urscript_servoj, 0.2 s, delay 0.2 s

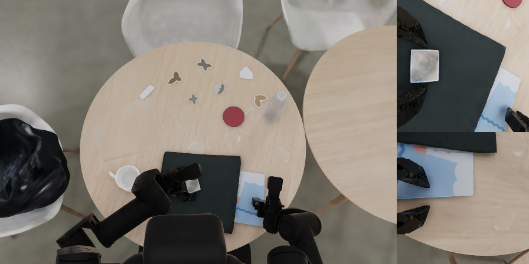R joints 25 -27 1 -119 -63 58 -42, 264 -281 18, 34 -5 -94, -14 -99 0, 37. L joints -14 23 -52 -110 -17 66 -43, 324 0 38, 13 -40 -91, -95 -31 0, 76. Camera 75 -38 1427, 32 1 -95, 1 -100 -1
servoj([0.4369, -0.4770, 0.0138, -2.0747, -1.1074, 1.0048, -0.7415]) # right
rq_move(155) # right
servoj([-0.2422, 0.4079, -0.9162, -1.9222, -0.3020, 1.1523, -0.7506]) # left
rq_move(50) # left

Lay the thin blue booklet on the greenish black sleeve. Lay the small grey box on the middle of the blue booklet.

servoj([0.4318, -0.4759, 0.0209, -2.0625, -1.0992, 0.9984, -0.7352]) # right
rq_move(157) # right
servoj([-0.2430, 0.4109, -0.9145, -1.9244, -0.3015, 1.1506, -0.7523]) # left
rq_move(195) # left
